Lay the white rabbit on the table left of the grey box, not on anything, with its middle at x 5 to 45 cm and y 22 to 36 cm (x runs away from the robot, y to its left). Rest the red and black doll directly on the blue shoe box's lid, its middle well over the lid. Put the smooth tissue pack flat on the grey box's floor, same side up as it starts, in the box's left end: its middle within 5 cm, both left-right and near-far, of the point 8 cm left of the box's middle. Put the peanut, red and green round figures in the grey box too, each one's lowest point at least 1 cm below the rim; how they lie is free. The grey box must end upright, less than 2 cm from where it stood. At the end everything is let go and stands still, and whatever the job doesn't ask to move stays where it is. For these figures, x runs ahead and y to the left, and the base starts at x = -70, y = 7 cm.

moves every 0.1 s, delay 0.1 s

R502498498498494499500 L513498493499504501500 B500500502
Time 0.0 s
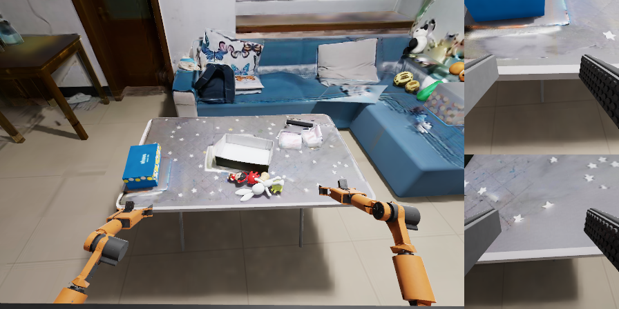C546 R600699393498567574600503499073e607656255 L403711376500566575600500501073e400659236 E500545

R505497495496488497500 L526496485498509502500
R509494493495482496500 L535495480497511503500
R512492491493476495500 L540495477496512503500
R514491490492474494500 L547495472496515504500
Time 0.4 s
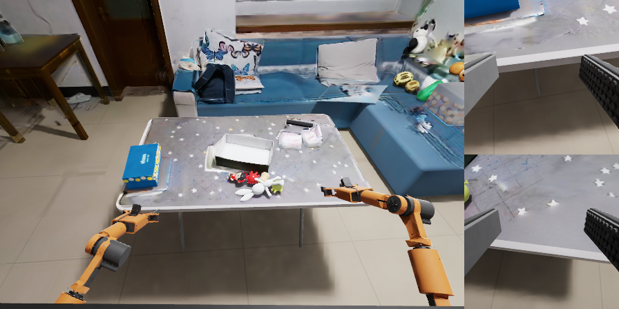C546 R601697392486572568598499522073e617653259 L415710370507570572599503488073e398659234 E500545

R516490490492474493500 L553494469495518504500
R514490490492474494500 L554494467495518504500
R514489491492474494500 L555494467495517504500
R513489491492474494500 L554493468495517504500
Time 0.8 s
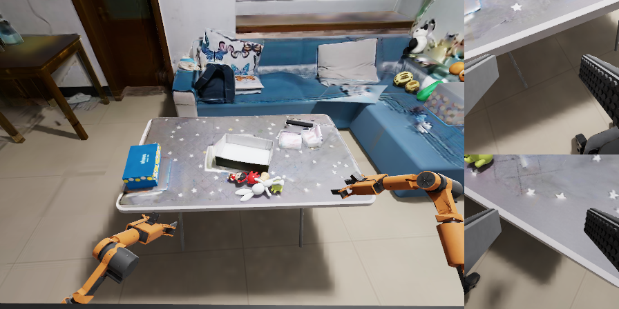C546 R607693388469581550580494560073e633643272 L437708356519576562593507463073e396659233 E500545

R513489491492474494500 L554492469495518504500
R512490490492475495500 L553492469495518504495
R513489492492475495500 L554492469495517504495
R510491493494480495500 L555492469495517504495
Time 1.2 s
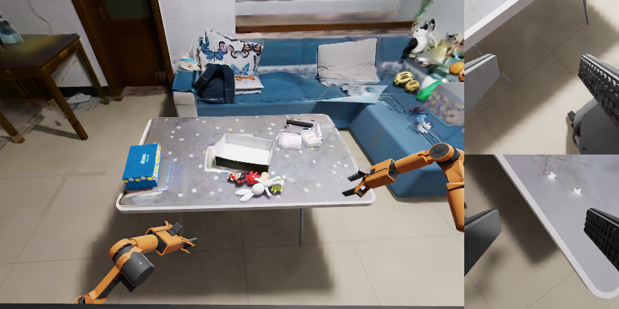C546 R611689384461588525549497587073e638631287 L460706342529582549579509439070e398659238 E500545

R508493495496486497500 L555492468495518504500e517500523
R504497497498494499500 L554492469496518504500e521499523
R502499498 L554492469496518504500
R501502497 L555491469495517504500
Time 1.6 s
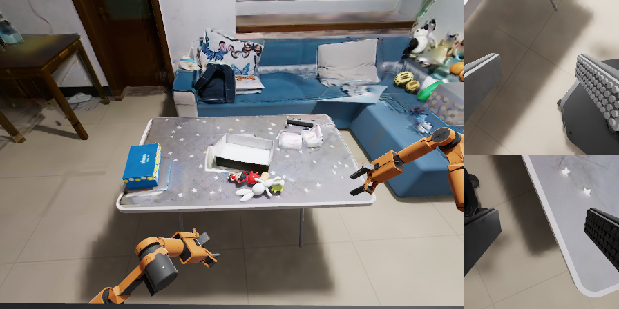C546 R614686383460591515534499594073e638624296 L484704328534588534559508420067e408659247 E500545

R501502498 L556490468495517504500
R501502497 L556491468495518504500
R501502497 L555491469495518503500e547490513
R501501498 L553495471495517503495e547489510
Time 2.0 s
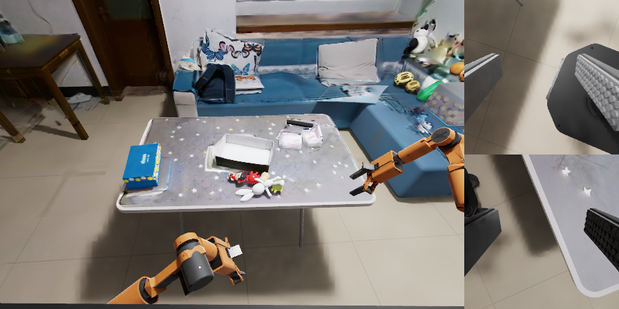C546 R614686383461591515534499594073e638624296 L507701314535592517535504406067e423657256 E500545

L552499472495515503495
L536508485498509501500
L518517498
L506511501
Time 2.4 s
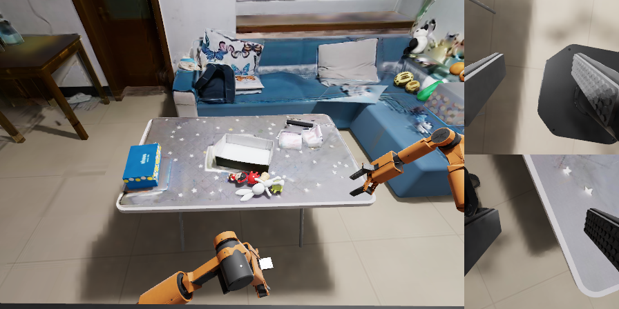C546 R614686383460591514534500594073e638624295 L525703305534594506518500402062e437653260 E500545

Re496501502 L502501500
Re495501502 L502498500
L502498500
L502499500
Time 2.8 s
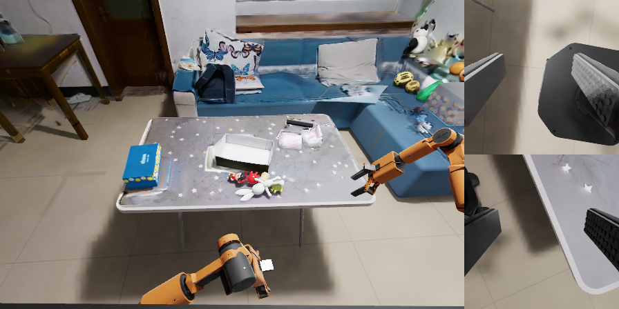C546 R615686382461591514534500594073e638624295 L525706306533594506518500402062e437653260 E500545

L502498500
hold
hold
hold
hold
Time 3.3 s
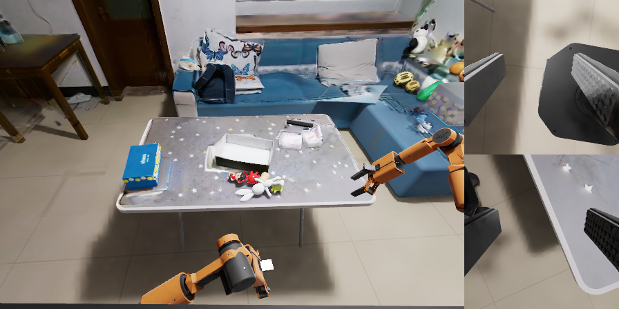C546 R615686382461591514534500594073e638624296 L525706306533594506518500402062e437653260 E500545

B505499501
B510498503
B514497503
B518497504
B519496504
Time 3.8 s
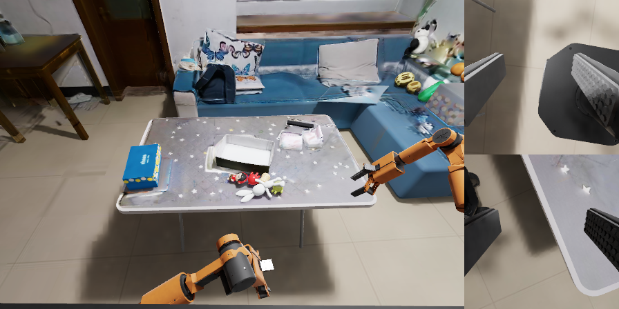C546 R615686383461591514534500594073e637624296 L525706306533594506518500402062e437653260 E500545

B519496505
B519496505
B519495505
B519495505
